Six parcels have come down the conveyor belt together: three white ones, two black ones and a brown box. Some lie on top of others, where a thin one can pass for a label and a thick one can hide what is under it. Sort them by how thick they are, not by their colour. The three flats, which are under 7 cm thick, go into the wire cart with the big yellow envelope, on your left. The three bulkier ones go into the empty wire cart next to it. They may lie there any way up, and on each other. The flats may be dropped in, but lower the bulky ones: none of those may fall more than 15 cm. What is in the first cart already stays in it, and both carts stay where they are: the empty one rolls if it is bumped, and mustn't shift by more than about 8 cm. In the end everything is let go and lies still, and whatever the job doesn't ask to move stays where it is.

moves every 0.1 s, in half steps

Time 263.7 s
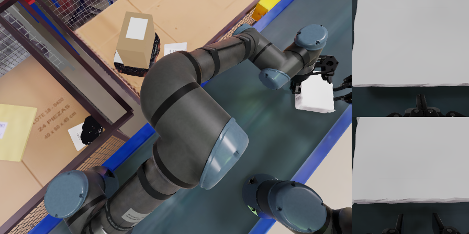C574 R661683326460591506518501598040 L621682334537593494482500402000

R488496502 L512504498
R490496502 L510504498
R490496502 L510504498
R490496502 L508504498
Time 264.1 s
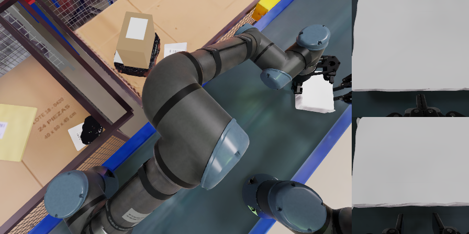C574 R659683327460591506518501598040 L622682333537593494482500402000

R490498504 L508504498
R490498504 L508504498
R490498504 L508504498
R492496502 L510504498
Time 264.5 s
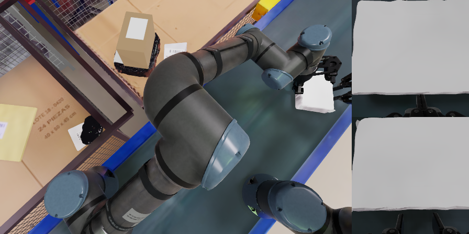C574 R659683327460591506518501598040 L623682333537593494482500402000

R492496502 L510504498
R492496502 L510504498
R492496502 L508504496
R492496502 L506504498
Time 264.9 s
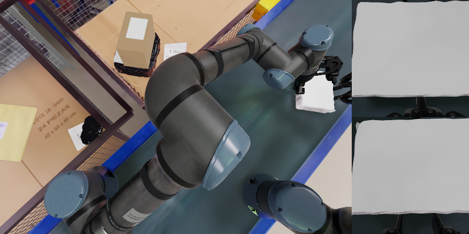C574 R658683327460591506518501598040 L624682333537593494482500402000

R494498502 L504504498
R496498502 L504504498
R496498502 L504504498
R496498502 L504504498
R496498502 L502504498
R496496502 L502504498
R496496502 L502504498
R496496502 L502504498
R496496502 L502504498
R496496502 L502504498
R496496502 L502504498
R496496502 L502502498
R492496502 L506500494
R486494504 L512496492
R486482504 L512484492
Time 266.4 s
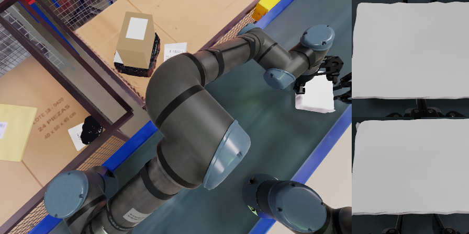C574 R657683327460592507518501598040 L624682333536593494483500402000

R486470504 L512472492
R488460504 L510460492
R488452504 L510452492
R488448506 L512444492
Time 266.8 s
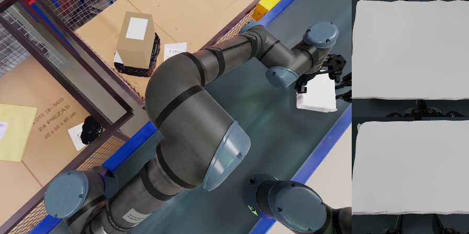C574 R657680327461592506518501598040 L624679333535593494483500401000

R488444506 L512442492
R488444506 L512440492
R488446504 L510442492
R488458504 L510454492
